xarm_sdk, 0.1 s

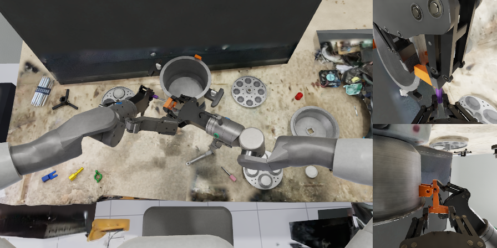R 454 44 162, 54 79 -31, -83 55 -4, 33. L 500 109 127, 64 -29 -71, -64 29 -71, 9. Camera 146 0 849, 34 0 -94, 0 -100 0
right.set_servo_cartesian([454.3, 43.6, 161.6, -171.9, 72.0, -115.8])
right.set_gripper_position(391)
left.set_servo_cartesian([500.2, 108.6, 127.4, -134.9, 0.0, -114.5])
left.set_gripper_position(108)

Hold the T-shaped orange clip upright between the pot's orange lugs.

right.set_servo_cartesian([455.6, 42.6, 162.1, -172.6, 71.8, -115.6])
right.set_gripper_position(1)
left.set_servo_cartesian([500.1, 108.5, 127.4, -134.9, 0.0, -114.5])
left.set_gripper_position(0)
